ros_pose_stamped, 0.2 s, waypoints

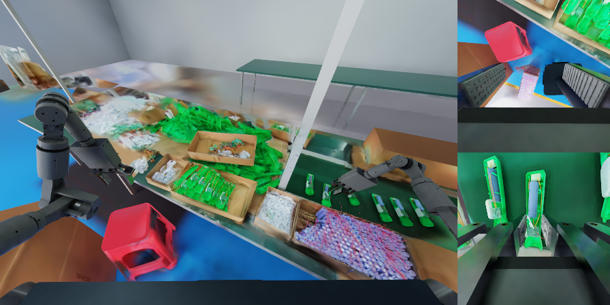R 553 -572 52, 25 23 -94, -46 -83 -32, 24. L 432 416 295, 2 -2 -100, -3 -100 2, 81. Base. Camera 56 0 774, 75 0 -66, -1 -100 -1
right_pose: {position: {x: 0.5531, y: -0.5725, z: 0.0517}, orientation: {x: -0.952, y: 0.253, z: -0.091, w: 0.144}}
right_gripper: {position: 0.0238}
left_pose: {position: {x: 0.4317, y: 0.4165, z: 0.2950}, orientation: {x: 1.000, y: -0.014, z: 0.010, w: 0.008}}
left_gripper: {position: 0.0806}
base: {forward: 0.0000, left: 0.0000, turn_left: 0.000}

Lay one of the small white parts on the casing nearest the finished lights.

right_pose: {position: {x: 0.5739, y: -0.5729, z: 0.0556}, orientation: {x: -0.963, y: 0.259, z: -0.063, w: 0.046}}
right_gripper: {position: 0.0522}
left_pose: {position: {x: 0.4315, y: 0.4167, z: 0.2950}, orientation: {x: 1.000, y: -0.013, z: 0.010, w: 0.008}}
